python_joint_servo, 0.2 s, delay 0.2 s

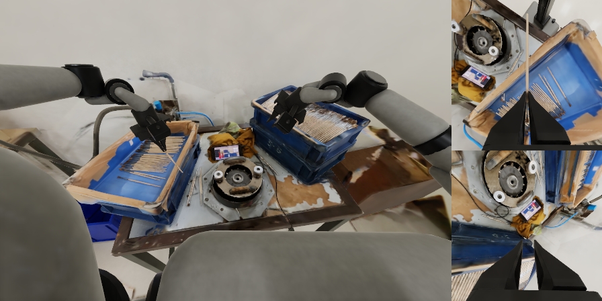R joints -28 56 -17 -126 -22 -27 -74, 511 -93 292, 29 43 -86, 35 78 51, 20. L joints -74 69 -73 -91 4 -40 -76, 421 262 254, -16 -20 -97, -65 76 -4, 4. Torso joints 680. Base. Camera 66 60 607, 70 1 -71, 1 -100 0
right.servo_j([-0.487, 0.970, -0.289, -2.191, -0.386, -0.469, -1.295])
right.gripper.move(0.020)
left.servo_j([-1.293, 1.209, -1.276, -1.587, 0.061, -0.703, -1.330])
left.gripper.move(0.004)
torso.move(0.680)
base.move(0.000, 0.000, 0.000)

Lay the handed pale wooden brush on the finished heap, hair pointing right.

right.servo_j([-0.494, 0.914, -0.339, -2.194, -0.361, -0.577, -1.290])
right.gripper.move(0.021)
left.servo_j([-1.235, 1.100, -1.179, -1.615, 0.000, -0.749, -1.337])
left.gripper.move(0.000)
